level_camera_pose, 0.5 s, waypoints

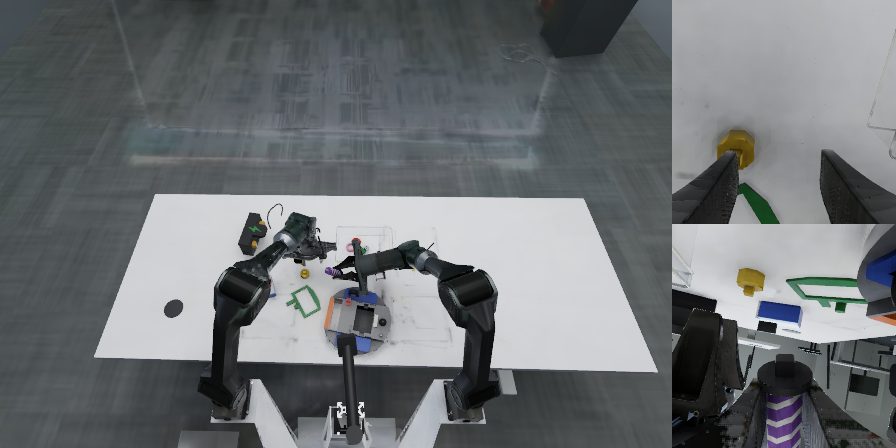R -13 951 429, -89 45 -4, 13 18 -98, 19. L -95 991 491, 6 100 4, 99 -6 13, 46. Camera 1059, -2 85 53, 100 2 0
R497738357411545496513518402019 L476748373506600504599494513046

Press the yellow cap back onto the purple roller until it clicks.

R497738357411545496513517402000 L468750368500600500600500504046
